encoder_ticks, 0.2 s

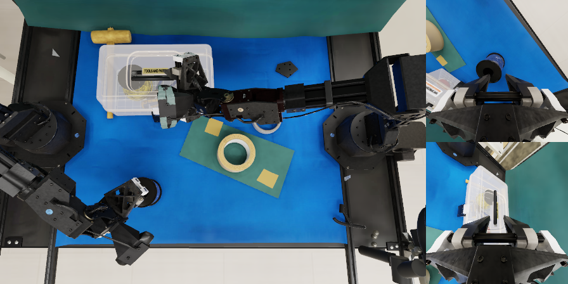R joints 1 17 4 -64 34 25, 100 100 198, 49 69 -53, 72 2 70, 35. L joints -43 0 27 14 61 -4, -196 195 102, 14 -17 -98, -68 70 -21, 41. Camera -175 10 793, 20 -4 -98, 0 -100 4
2057,2241,2093,1325,2430,2331,35,1556,2052,2361,2204,2742,2005,41

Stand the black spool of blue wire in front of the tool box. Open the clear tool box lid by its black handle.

2046,2268,2083,1316,2414,2340,34,1566,2073,2375,2207,2719,2001,40
